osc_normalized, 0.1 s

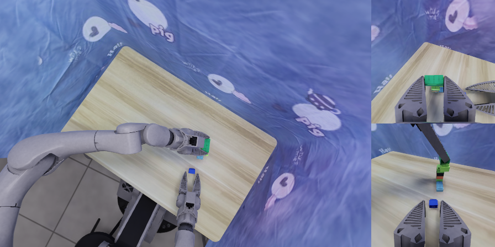R 391 -135 56, 67 20 -71, 28 -96 -1, 49. L 549 -128 143, 19 -60 -78, -95 -31 1, 61. Camera 498 -51 1012, 11 5 -99, 43 -90 0

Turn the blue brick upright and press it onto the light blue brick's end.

[0.016, 0.006, -0.016, 0.000, 0.000, 0.000, 0.16, 0.000, 0.000, 0.000, 0.000, 0.000, 0.000, 0.08]
